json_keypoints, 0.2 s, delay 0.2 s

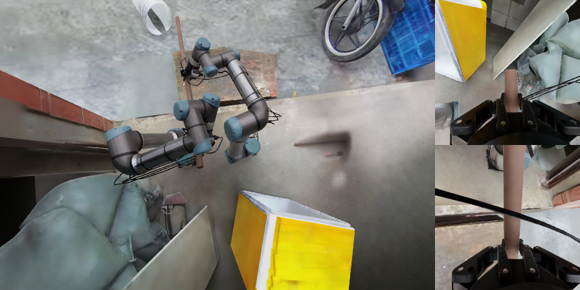R 527 142 457, -11 39 -91, 15 92 38, 35. L -9 137 677, -66 29 -69, 12 95 29, 35. Camera -64 126 1539, 10 -11 -99, -16 -98 9
{"right": {"points": [539.4, 95.4, 566.9, 522.7, 117.4, 446.9, 530.7, 167.4, 467.4]}, "left": {"points": [70.0, 101.3, 759.9, -6.2, 162.7, 685.1, -12.5, 110.6, 669.0]}}

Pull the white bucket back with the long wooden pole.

{"right": {"points": [525.9, 132.0, 566.0, 505.8, 173.9, 454.9, 507.6, 192.3, 463.4]}, "left": {"points": [62.8, 97.0, 766.3, -19.5, 140.3, 689.9, -20.7, 121.4, 683.1]}}
